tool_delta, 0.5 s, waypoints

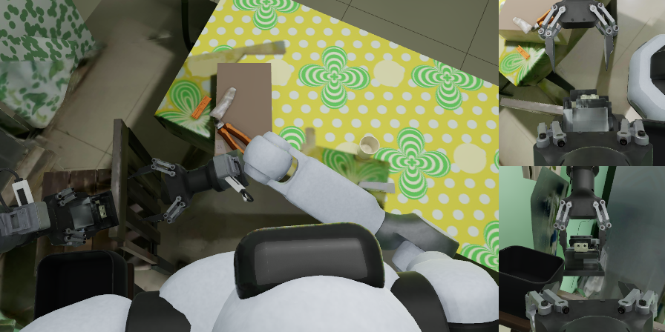R -238 878 227, -95 24 -20, -26 -23 94, 90. L -315 871 193, 35 89 30, 25 22 -94, 65. Camera 1736, 0 95 32, 100 0 0

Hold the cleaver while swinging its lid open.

R500501517500500500500 L504493502501501499485
